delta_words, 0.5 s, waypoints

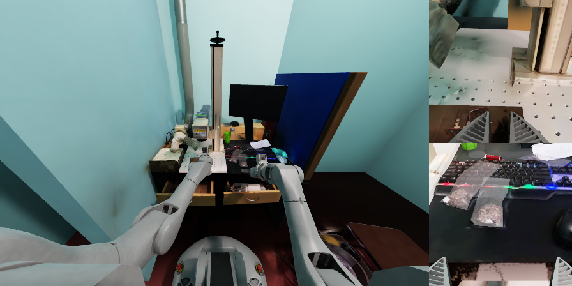R 254 569 619, 0 66 75, 100 2 -1, 119. L -72 574 770, -6 50 87, 100 0 7, 21. Base. Camera 608, 0 49 87, 100 0 0

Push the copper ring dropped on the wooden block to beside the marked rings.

R right 0 L right 14 up 1 away 8 tipaway 0 open 1 B500500500
